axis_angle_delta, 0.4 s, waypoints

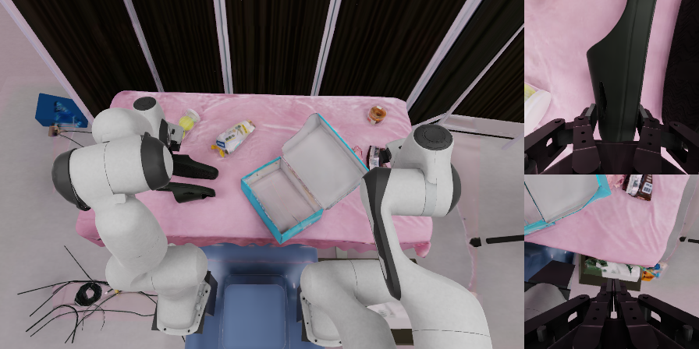R 242 -388 361, 6 -16 -98, 28 -94 17, 1. L 467 382 92, -2 3 -100, -100 1 2, 43. Camera -147 -28 1199, 46 3 -89, 7 -100 1

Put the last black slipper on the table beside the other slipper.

right position: 0.0 0.0 0.0; gripper: 0.1
left position: 0.9 0.1 -0.3; rotation: -0.89 -0.35 -0.30 1.9; gripper: 0.2
